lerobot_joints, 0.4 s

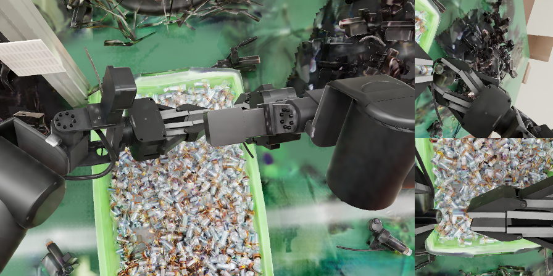R joints -52 -45 72 -142 -7 83 36, 361 -70 183, 31 30 -90, 95 -2 32, 38. L joints -14 42 -32 -118 38 35 -40, 360 4 209, 9 -93 -35, -95 -18 24, 13. Camera 159 29 860, 25 -4 -97, -16 -99 0
{"right_j1.pos": -51.9, "right_j2.pos": -45.0, "right_j3.pos": 72.0, "right_j4.pos": -141.9, "right_j5.pos": -6.5, "right_j6.pos": 83.0, "right_j7.pos": 36.0, "right_grip.pos": 36, "left_j1.pos": -13.9, "left_j2.pos": 42.2, "left_j3.pos": -32.0, "left_j4.pos": -118.4, "left_j5.pos": 38.4, "left_j6.pos": 34.5, "left_j7.pos": -40.0, "left_grip.pos": 12}

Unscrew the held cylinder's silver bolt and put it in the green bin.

{"right_j1.pos": -54.0, "right_j2.pos": -43.1, "right_j3.pos": 71.6, "right_j4.pos": -136.7, "right_j5.pos": -7.3, "right_j6.pos": 81.6, "right_j7.pos": 37.8, "right_grip.pos": 0, "left_j1.pos": -14.1, "left_j2.pos": 43.1, "left_j3.pos": -32.5, "left_j4.pos": -119.4, "left_j5.pos": 38.0, "left_j6.pos": 36.7, "left_j7.pos": -39.2, "left_grip.pos": 0}
